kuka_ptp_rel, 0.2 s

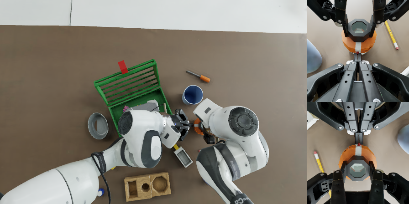R joints 19 1 0 -132 -1 135 -69, 483 -223 70, 0 -1 -100, 100 2 0, 43. L joints -18 36 -38 -106 -47 164 92, 484 -171 43, 2 -71 -71, -100 -2 0, 4. Camera 449 0 875, 16 -2 -99, 2 -100 2

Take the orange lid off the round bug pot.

R: PTP_REL {A1 -0.06, A2 -0.57, A3 0.03, A4 0.53, A5 0.10, A6 -1.21, A7 -0.09}
R: GRIP(2.5)
L: PTP_REL {A1 0.22, A2 -0.08, A3 -0.18, A4 -0.18, A5 -0.03, A6 -0.11, A7 0.10}
L: GRIP(0.0)
